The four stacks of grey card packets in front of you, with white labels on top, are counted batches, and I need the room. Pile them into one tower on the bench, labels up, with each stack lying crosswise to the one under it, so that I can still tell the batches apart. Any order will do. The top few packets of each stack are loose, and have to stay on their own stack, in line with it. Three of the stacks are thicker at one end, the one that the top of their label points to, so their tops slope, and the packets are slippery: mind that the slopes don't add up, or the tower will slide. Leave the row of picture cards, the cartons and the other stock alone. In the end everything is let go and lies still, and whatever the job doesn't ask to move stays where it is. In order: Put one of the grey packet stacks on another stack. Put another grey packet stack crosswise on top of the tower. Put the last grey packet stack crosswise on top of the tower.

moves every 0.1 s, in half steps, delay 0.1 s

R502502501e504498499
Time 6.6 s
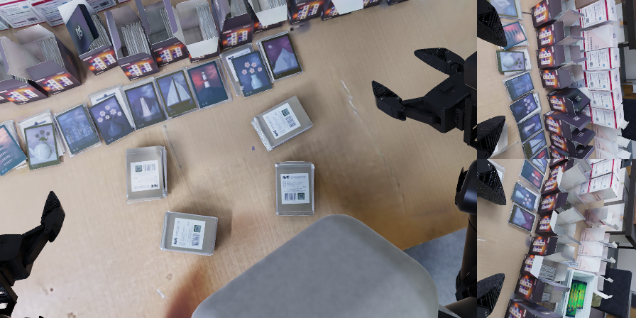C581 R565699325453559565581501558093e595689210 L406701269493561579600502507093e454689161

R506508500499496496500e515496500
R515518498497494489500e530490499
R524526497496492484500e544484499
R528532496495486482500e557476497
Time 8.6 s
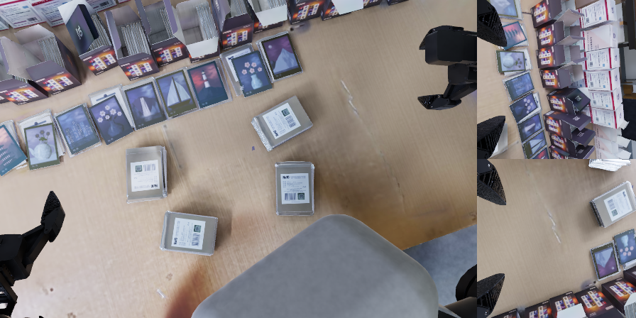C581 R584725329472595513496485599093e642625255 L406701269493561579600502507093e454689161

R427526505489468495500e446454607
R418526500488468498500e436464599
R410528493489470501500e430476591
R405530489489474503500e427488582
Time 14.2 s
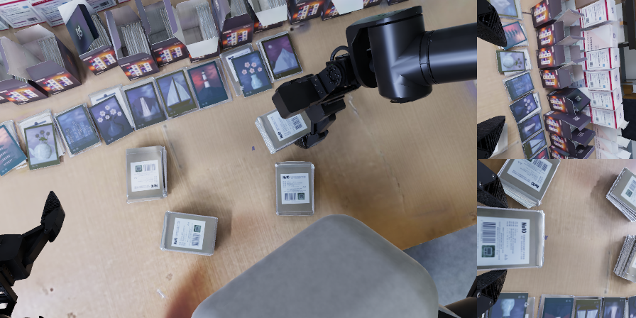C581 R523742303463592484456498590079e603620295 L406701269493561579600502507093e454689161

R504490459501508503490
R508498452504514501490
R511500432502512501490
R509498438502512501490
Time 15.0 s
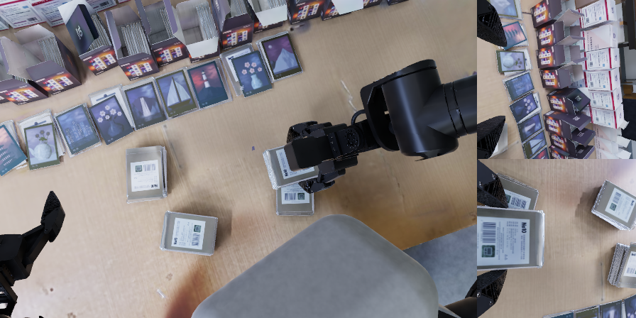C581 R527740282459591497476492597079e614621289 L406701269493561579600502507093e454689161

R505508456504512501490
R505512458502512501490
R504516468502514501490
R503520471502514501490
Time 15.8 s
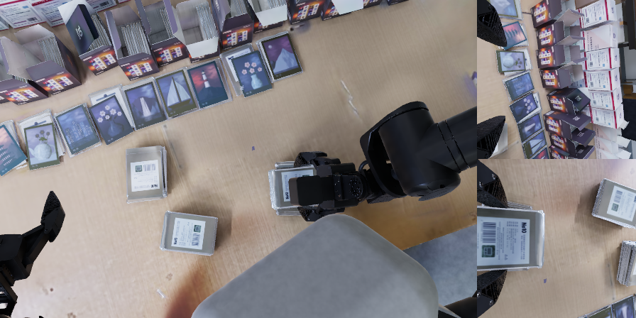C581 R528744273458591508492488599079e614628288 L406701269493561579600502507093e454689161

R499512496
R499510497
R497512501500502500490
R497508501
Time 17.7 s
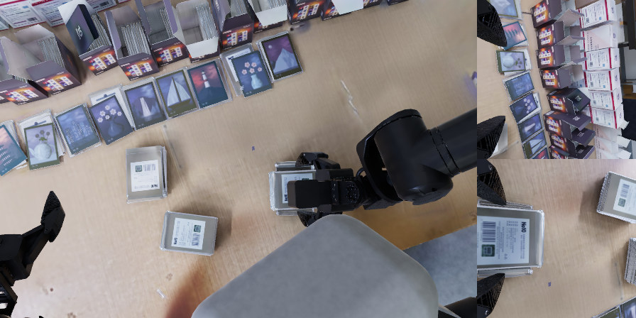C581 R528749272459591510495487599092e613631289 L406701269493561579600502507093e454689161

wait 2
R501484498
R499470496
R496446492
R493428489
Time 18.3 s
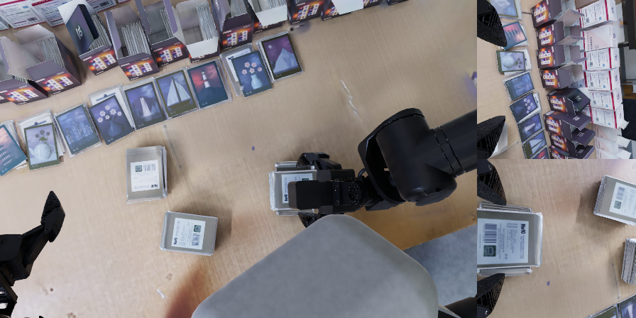C581 R528743271459591509495488599092e613629289 L406701269493561579600502507093e454689161

R469446484
R452472481501502503500
R442492470499500504500
R438498464497500503500
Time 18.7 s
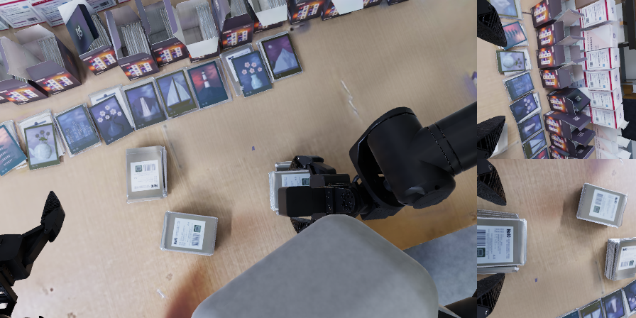C581 R520736267458590510497487599092e609628292 L406701269493561579600502507093e454689161

R463502478
R462500480497502503500
R453502477497504503500
R442502470497504503500
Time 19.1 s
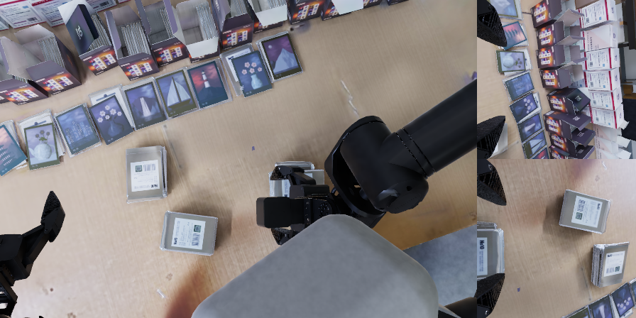C581 R512736263457590510498489599092e600632295 L406701269493561579600502507093e454689161

R444502470496504505500
R450500472494504505500
R454502473495504503500
R453502477496504505500
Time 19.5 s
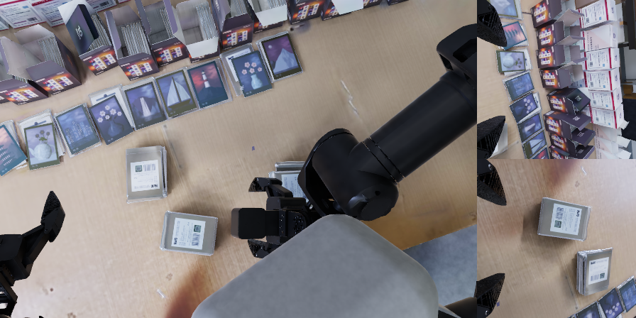C581 R501736257454589509502491600092e589637297 L406701269493561579600502507093e454689161

R457504476496504505500
R463508478497504503500
R465508479496502505500
R468510482496504505500
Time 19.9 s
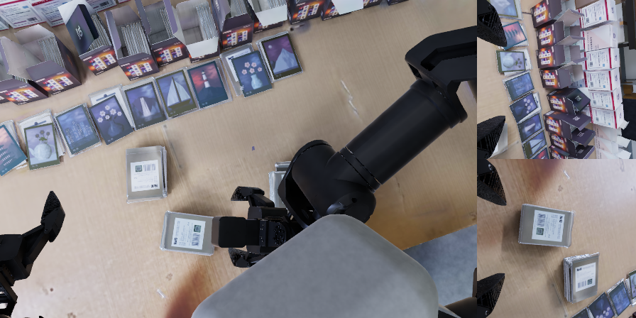C581 R491737252451587508505494600092e581643297 L406701269493561579600502507093e454689161

R471512485497504503500
R473514485495504503500
R478514489496504505500
R488510492
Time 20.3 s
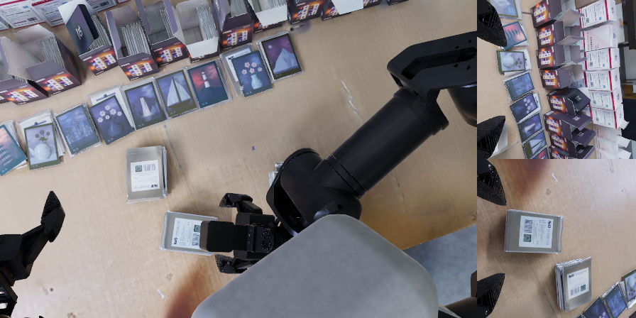C581 R486738250448585507508496600092e578646296 L406701269493561579600502507093e454689161

R493510489497502501500
R490510493
R491508495497502501500
R493506496
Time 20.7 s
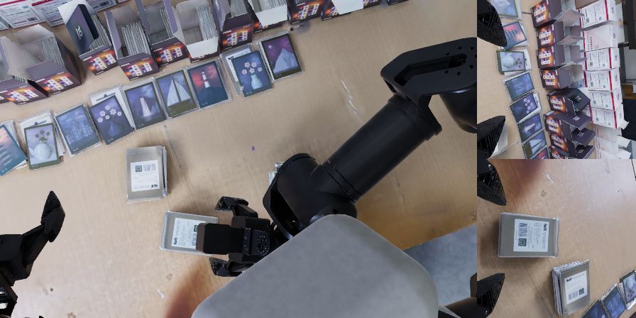C581 R483740248447584507509498600092e577649295 L406701269493561579600502507093e454689161

R493506496499502504500
R491506495
R499508496
R499506496498502499500
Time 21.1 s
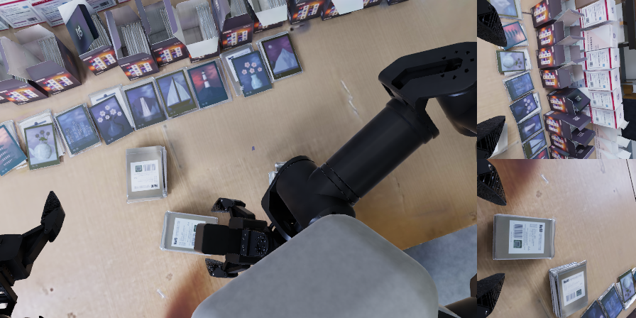C581 R482741248445583507510499599092e577651294 L406701269493561579600502507093e454689161

R497506497
R497506497499502502500
R496504499
R503504499
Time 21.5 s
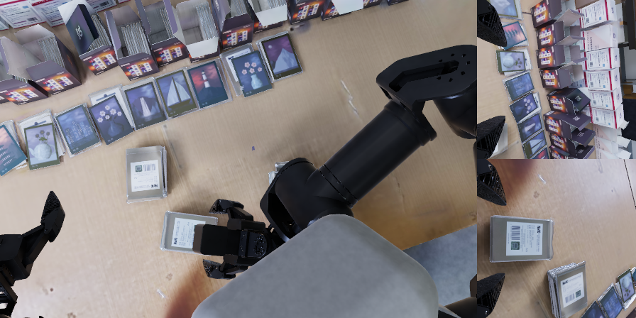C581 R481742247444583507512500599092e576652293 L406701269493561579600502507093e454689161

hold
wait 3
R496512501
R489522501
R480532502
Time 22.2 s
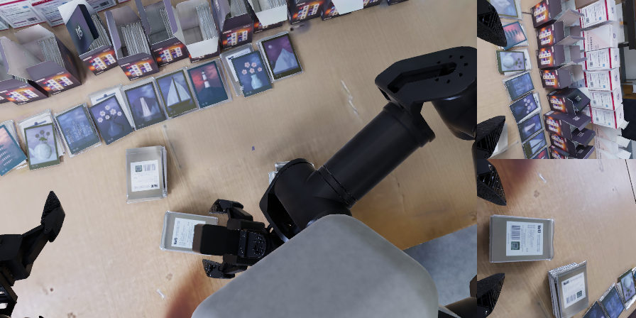C581 R480743247444583507512499599092e575653293 L406701269493561579600502507093e454689161

R479536502
R479534502
R481532500
R482530503
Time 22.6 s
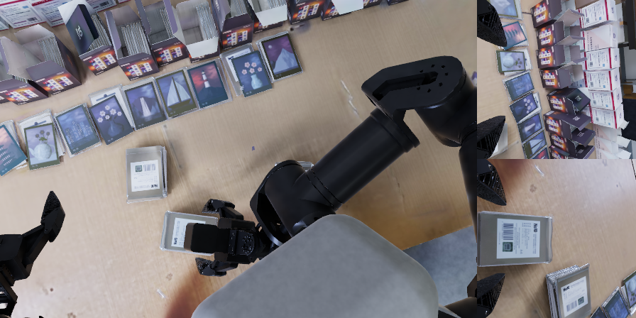C581 R476750248444583507512500599092e571656291 L406701269493561579600502507093e454689161

R485528502
R485522502
R487520500
R489516501
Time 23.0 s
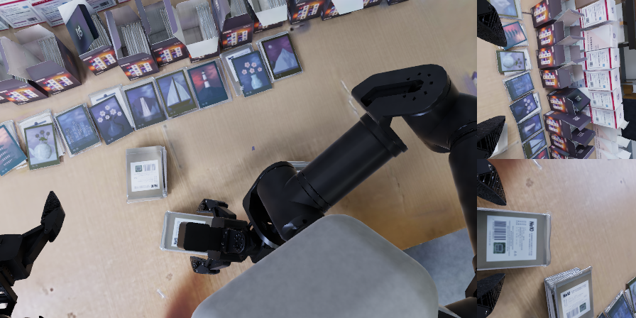C581 R472755248444583507512500599092e568659290 L406701269493561579600502507093e454689161

R492514500
R492510500e505516489
R494508500e507516490
R496504501498500499474
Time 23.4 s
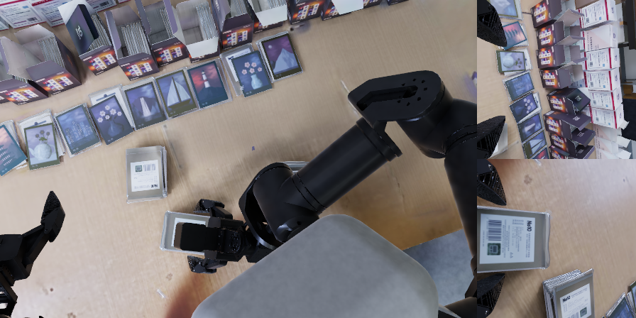C581 R471757248444583507511499599092e567661288 L406701269493561579600502507093e454689161

R499502502498500499474
R499500502500500500479
R499498502500500500484
R499498502500500500484
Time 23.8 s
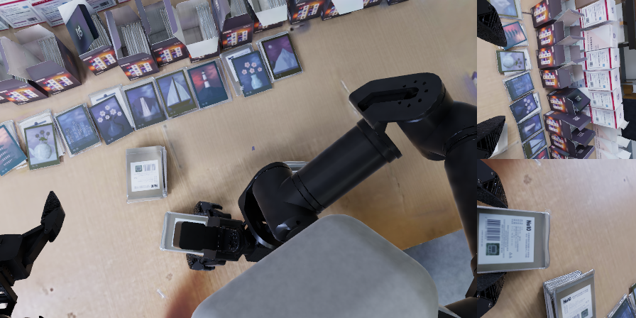C581 R471758248445583506511500599083e568661288 L406701269493561579600502507093e454689161

R499498502500500500484
R499492502
R499484502
R495468503
R495456503
R493452502
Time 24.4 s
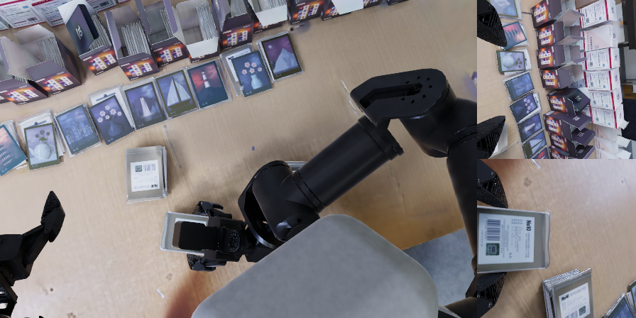C581 R471754248445584506511500599083e568660289 L406701269493561579600502507093e454689161

R495454503e510490507
R495472503e510498503
R494488500
hold
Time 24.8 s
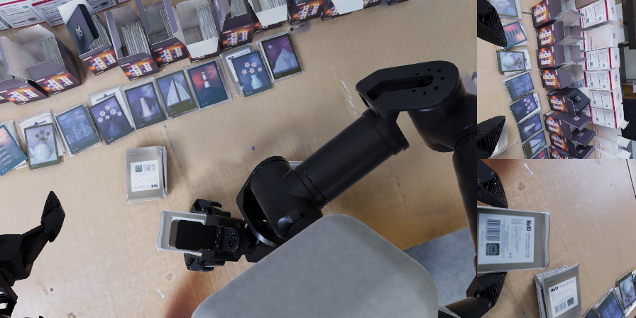C581 R471747249445583506511500599083e570657291 L406701269493561579600502507093e454689161

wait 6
R510484503500488500490
R521468506500478500490
R542444528503470499490
R561430533503464497490
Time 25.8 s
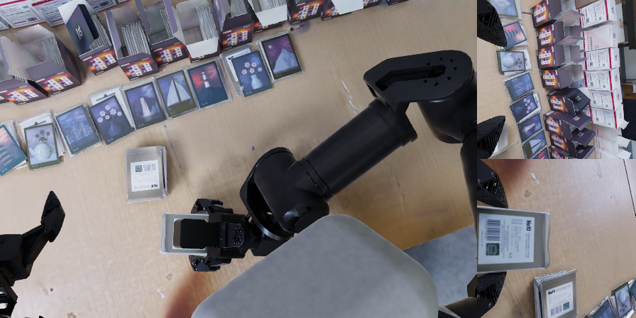C581 R476741248446584496496502600083e574650294 L406701269493561579600502507093e454689161

R564448543504466499490
R563474540504468499490
R548492527503480497490
R546496527503478499490
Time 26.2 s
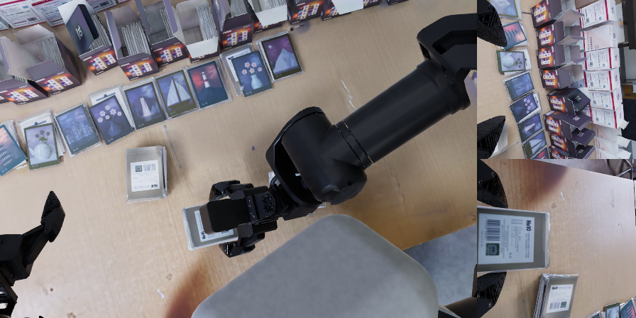C581 R487734255448584486475500597083e585635298 L406701269493561579600502507093e454689161

R559500527503466499490
R544502526503480497490
R541500523503480497490
R554500523503468499490
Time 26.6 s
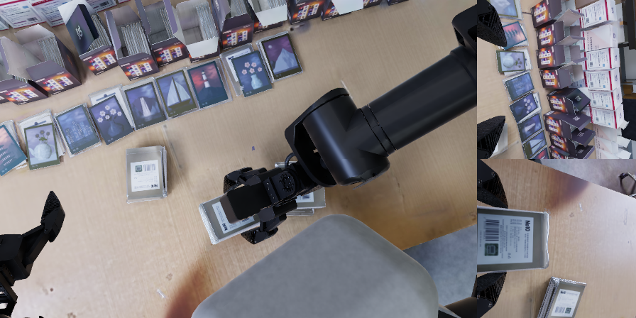C581 R497734257453585476455500589083e592628298 L406701269493561579600502507093e454689161

R563502534503466497490
R561502532503464497490
R557502532505464497490
R557504532505466497490
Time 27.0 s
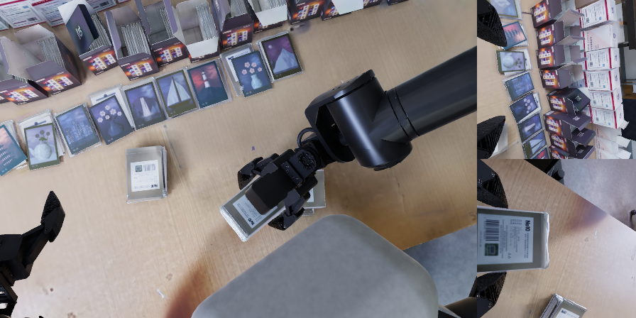C581 R509734262462586466432499573083e597622297 L406701269493561579600502507093e454689161

R552504529503464497490
R550504528503464497490
R546504529505466497490
R544504526505466497490
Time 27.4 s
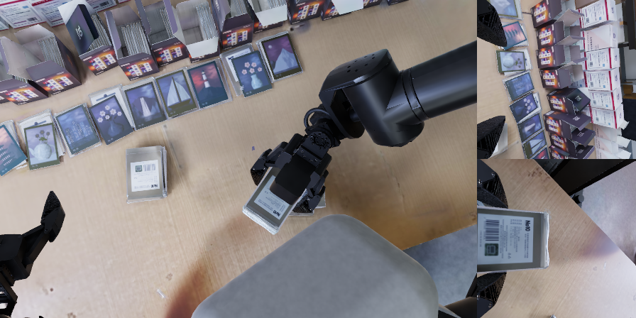C581 R518734266474587458415499552083e599618297 L406701269493561579600502507093e454689161

R539504523505464497490
R537506522505464497490
R531510520504464499490
R528514519504464499490
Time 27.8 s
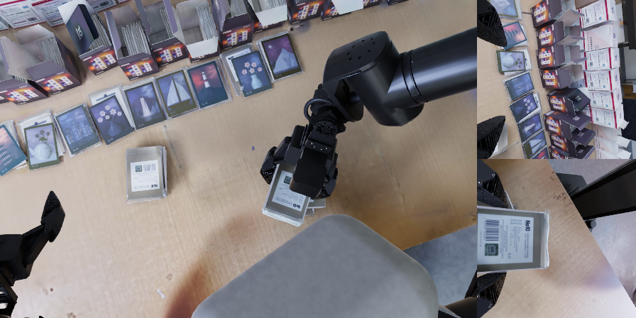C581 R525734269486588455404498526083e596617298 L406701269493561579600502507093e454689161

R517510512503480499490
R513514506503480499490
R515516505503472499490
R511514505503478499490
